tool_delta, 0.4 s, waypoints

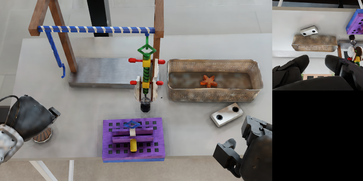R 182 520 229, -2 71 70, -100 0 -4, 28, tips -20 81 124, -18 116 116, -53 60 57. L -254 657 328, -26 92 29, 74 -1 67, 39, tips 4 58 128, 3 105 132, 42 40 58. Camera 702, -2 83 55, 100 2 0

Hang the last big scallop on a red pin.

R500500500501500501507t500502500i500499500m500500500 L516492499499513505506t500501500i500499500
